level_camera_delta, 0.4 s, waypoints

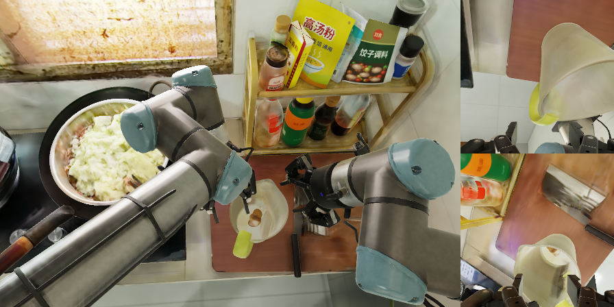R 131 634 217, -35 92 19, 42 34 -84, 56. L 3 689 194, 24 76 -61, 96 -7 28, 65. Camera 911, 0 90 45, 100 0 0

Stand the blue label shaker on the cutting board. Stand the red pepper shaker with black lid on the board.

R500500500500500500499 L500492502501500500499
